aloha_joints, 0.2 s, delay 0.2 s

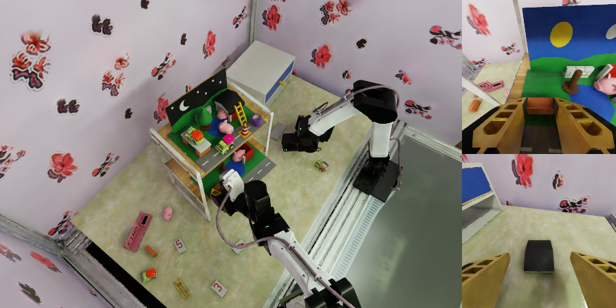R joints 25 108 51 -54 66 114, 277 -346 63, 24 -89 -38, -97 -26 1, 85. L joints -31 74 40 11 -20 -7, 374 159 192, 92 -12 -38, -14 -99 -3, 38. Camera 119 448 1024, 31 -42 -86, -81 -59 0
[-0.534, 1.298, 0.697, 0.194, -0.347, -0.118, 0.41, 0.432, 1.893, 0.892, -0.947, 1.160, 1.982, 0.92]

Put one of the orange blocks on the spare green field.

[-0.533, 1.299, 0.708, 0.235, -0.319, -0.110, 0.29, 0.432, 1.893, 0.892, -0.947, 1.160, 1.982, 0.93]
